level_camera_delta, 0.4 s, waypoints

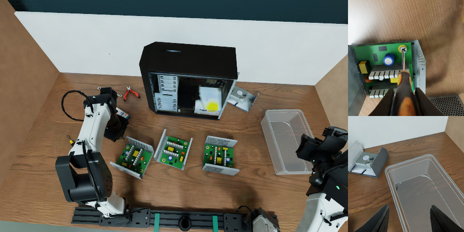R 471 584 241, 28 47 84, 94 5 -34, 39. L -238 721 314, 0 100 -2, 45 2 89, 19. Camera 870, 0 87 50, 100 0 0

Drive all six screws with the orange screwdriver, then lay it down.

R500500500500500500501 L502509499499501500481
